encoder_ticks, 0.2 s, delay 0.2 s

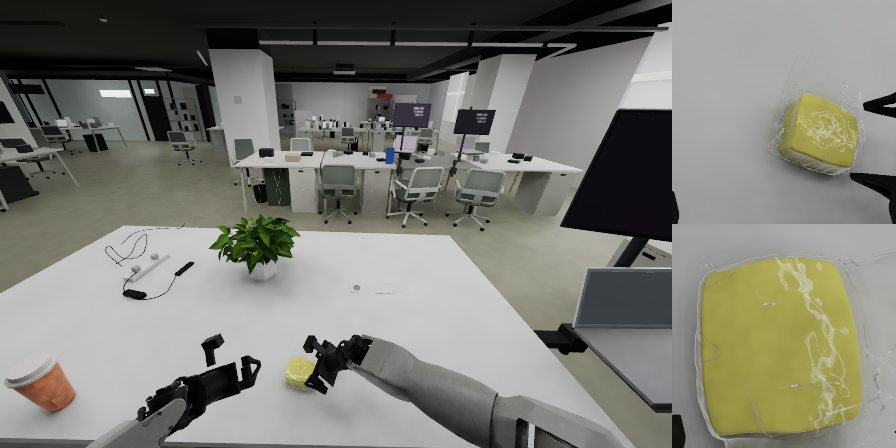R joints -46 -21 76 70 -34 -27 24, 615 123 54, 21 65 -73, 95 -30 0, 89. L joints -12 52 -10 -115 89 27 -25, 530 298 188, 72 -29 -63, 2 -90 44, 90. Torso joints -237. Base. Camera 147 59 821, 89 0 -45, 0 -100 1
1521,1810,2917,2842,1666,1744,2327,89,1916,2639,1937,738,3056,2356,1759,90,-237,0,0,2048

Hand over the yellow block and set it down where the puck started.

1515,1890,2929,2737,1675,1774,2334,90,1916,2639,1937,738,3056,2356,1759,89,-237,0,0,2048
